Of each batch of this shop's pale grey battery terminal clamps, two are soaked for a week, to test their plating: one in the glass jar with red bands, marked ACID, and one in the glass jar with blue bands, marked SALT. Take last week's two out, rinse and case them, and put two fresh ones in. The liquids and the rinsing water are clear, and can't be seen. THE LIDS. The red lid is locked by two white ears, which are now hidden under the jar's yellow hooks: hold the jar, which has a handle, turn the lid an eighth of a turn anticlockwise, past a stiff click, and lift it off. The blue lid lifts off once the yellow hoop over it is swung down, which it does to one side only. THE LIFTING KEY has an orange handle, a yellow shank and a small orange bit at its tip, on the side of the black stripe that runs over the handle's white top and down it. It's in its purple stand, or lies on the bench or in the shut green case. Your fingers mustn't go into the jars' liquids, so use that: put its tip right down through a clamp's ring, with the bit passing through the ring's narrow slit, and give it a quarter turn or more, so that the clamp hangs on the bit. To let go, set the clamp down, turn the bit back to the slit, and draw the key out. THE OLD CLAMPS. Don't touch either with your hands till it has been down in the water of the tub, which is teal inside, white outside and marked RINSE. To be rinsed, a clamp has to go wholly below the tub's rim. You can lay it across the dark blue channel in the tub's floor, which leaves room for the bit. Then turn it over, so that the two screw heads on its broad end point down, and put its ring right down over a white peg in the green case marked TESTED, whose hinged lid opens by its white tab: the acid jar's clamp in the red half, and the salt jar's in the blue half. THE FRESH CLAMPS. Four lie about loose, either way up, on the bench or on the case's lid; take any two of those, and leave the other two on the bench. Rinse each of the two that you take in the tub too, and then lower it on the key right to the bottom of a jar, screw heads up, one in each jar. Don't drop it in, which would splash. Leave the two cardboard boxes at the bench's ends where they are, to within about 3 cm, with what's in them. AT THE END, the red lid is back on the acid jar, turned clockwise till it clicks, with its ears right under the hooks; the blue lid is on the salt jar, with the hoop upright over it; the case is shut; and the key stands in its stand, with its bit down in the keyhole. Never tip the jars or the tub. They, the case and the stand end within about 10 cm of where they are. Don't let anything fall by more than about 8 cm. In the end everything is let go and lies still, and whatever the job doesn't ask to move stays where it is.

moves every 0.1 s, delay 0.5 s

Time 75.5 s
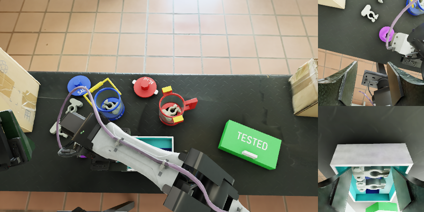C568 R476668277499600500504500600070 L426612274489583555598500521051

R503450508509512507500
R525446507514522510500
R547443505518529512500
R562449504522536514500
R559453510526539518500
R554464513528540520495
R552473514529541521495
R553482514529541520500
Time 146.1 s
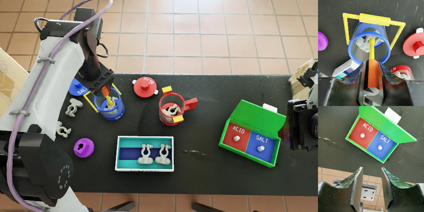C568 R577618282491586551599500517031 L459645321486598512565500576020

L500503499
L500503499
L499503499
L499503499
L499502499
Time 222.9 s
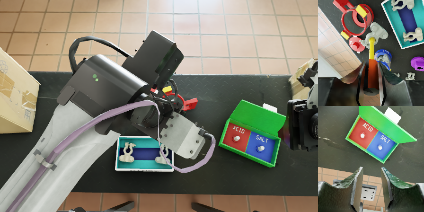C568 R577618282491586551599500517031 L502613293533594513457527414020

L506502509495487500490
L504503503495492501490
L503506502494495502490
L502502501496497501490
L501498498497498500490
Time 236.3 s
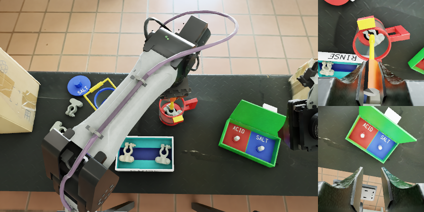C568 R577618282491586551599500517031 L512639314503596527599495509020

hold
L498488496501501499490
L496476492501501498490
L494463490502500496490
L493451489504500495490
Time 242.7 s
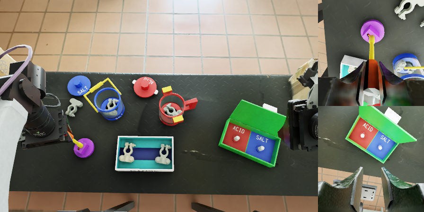C568 R577618282491586551599500517031 L437644284483598490478506597020

L501513500
L500500500500500500490
hold
hold
hold
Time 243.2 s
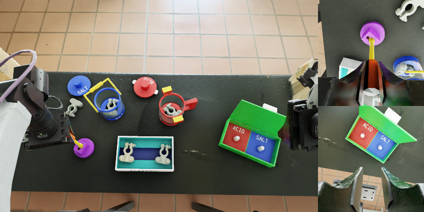C568 R577618282491586551599500517031 L437647284483598490477506597020

L500501500500500500540
L500501500500500500540
L500501500500500500534
hold
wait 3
L502487496
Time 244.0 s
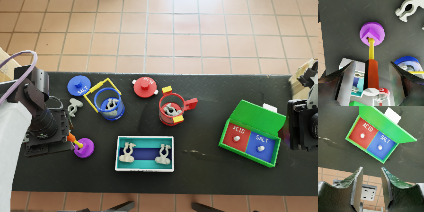C568 R577618282491586551599500517031 L437647284483598490477506597059

L503474493499500500500
L503459496501503500500
L503448501503506500500
L512454500504518499500
L521465495502530499500
L531477490500542498500
L535481492500549498500
L535484495501552498500
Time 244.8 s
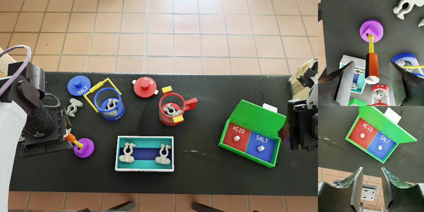C568 R577618282491586551599500517031 L436637286481598496478499598060

L534487497502554498500
L534493499502554498481
L533499502503554498481
L534510504502555498488
L534519504500555499500
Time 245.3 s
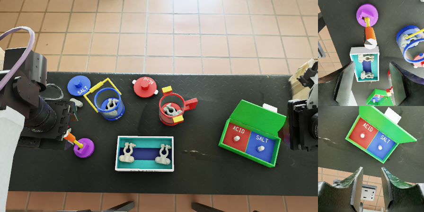C568 R577618282491586551599500517031 L447630285484598507521497598060

L534530504497555499500
L535536506496554499500
L535544506493553499500
L535549506492552499500
L532548507493546499500
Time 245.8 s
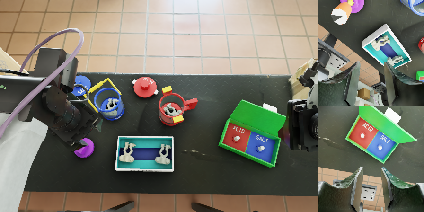C568 R577618282491586551599500517031 L460632283494599513575496566041

L530546507495540499500
L519541505496527499500
L511538501497518499500
L505526502498510499500
L505515503499507499500
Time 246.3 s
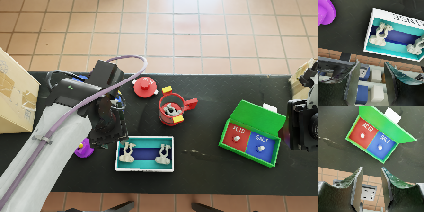C568 R577618282491586551599500517031 L473647282500600504599500510041

L506508505500506499500
L505506503499505499500
L504506501498505500500
L504506500498505500500
L503505500498504500500
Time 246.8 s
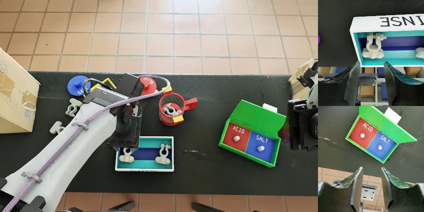C568 R577618282491586551599500517031 L477659281500600501600500490041

L502502501
hold
hold
L501499501
L501499501
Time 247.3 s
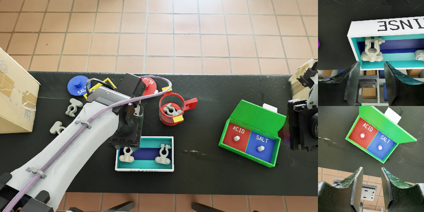C568 R577618282491586551599500517031 L478660281500600500599500487041

hold
hold
L501499502
hold
L501499501
L501498502
L501498501
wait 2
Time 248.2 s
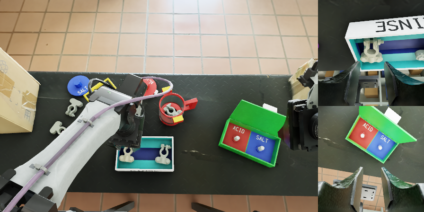C568 R577618282491586551599500517031 L478661281500600499599500486041

hold
hold
L500508500501500499500
L501515501502500499500
L501520500
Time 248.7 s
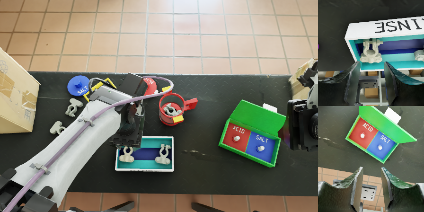C568 R577618282491586551599500517031 L479661282501600500599499485041

L500523497
L499523495
L498523493498500501500
L497518493
L497513494
L497509495
L497508494
L497508493
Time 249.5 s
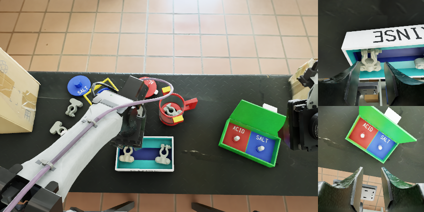C568 R577618282491586551599500517031 L479666283502600502599499485041

L497507494
L498504496
L499502499
hold
hold
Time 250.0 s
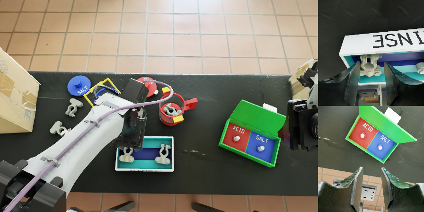C568 R577618282491586551599500517031 L479668282501600501599499485041

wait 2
R488499500495502510540 L499500499500500500460
R476499501491504520540 L499500499500500500460
R463496507486507532539 L498488496498500500473
R455493512482509539516 L497475492496500501473
R451491514480510543510 L503461495498502497472
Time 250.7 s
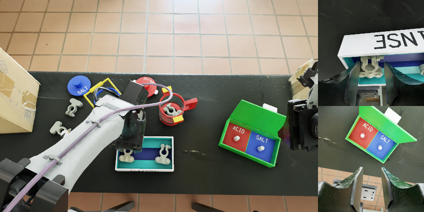C568 R577618282491586551599500517031 L479669281501600501599499485041

R450490514479510545500 L509447501501503492490
R452489511480510543500 L522433510510507482490
R454487509481509540500 L530423514516511474490
R457484510483508538500 L537414518521514467490
R459481511484508537500 L541410522524516463490
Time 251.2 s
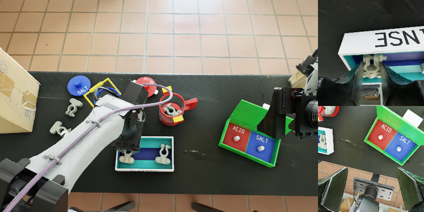C568 R569618288468586540594532507086 L478667280500600497599500485029

R457480516483509541500 L544412526527517460490
R455481521481510544500 L546414528530518459490
R454485523479509546500 L547420529533518458490
R456490523478508546500 L549421533537518456490
R462491519480507541500 L546430532538517458490
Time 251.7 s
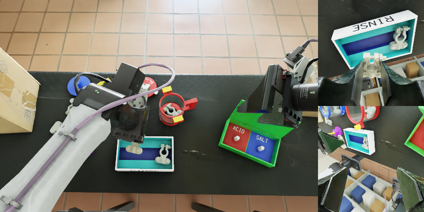C568 R555618294436571530571569486086 L490643287530594514593475473029

R468490514483505536500 L542442527536517460490
R476489509488503528500 L537452523533516464490
R483488504492502521500 L533453522531514466490
R490483501498501514500 L529452520531512468490
R494481499501499509500 L527453518530511470490
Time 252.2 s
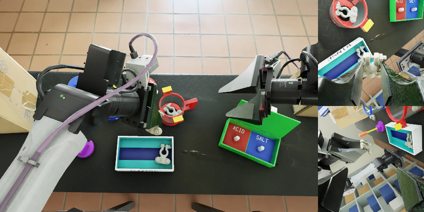C568 R540617301412541525529587460086 L504622295571564529568448448029

R496483498503498507500 L523460516527511473490
R497487496502498505500 L521466514524510475490
R497489496502498505500 L518472511520509480490
R497490495501498504500 L514475508518507483490
R497492494501498503500 L509472505516505487490
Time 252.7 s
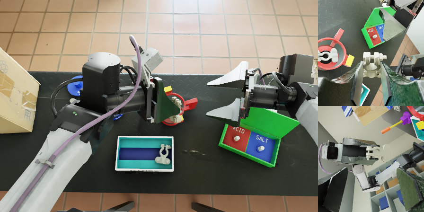C568 R534617304407524527507585448086 L516619301592526529539443428029

R498496495 L506471502514504491490
R499499497 L504471500513503493490
L503475500511502495490
L502477500510502496490
L502479500509501496490
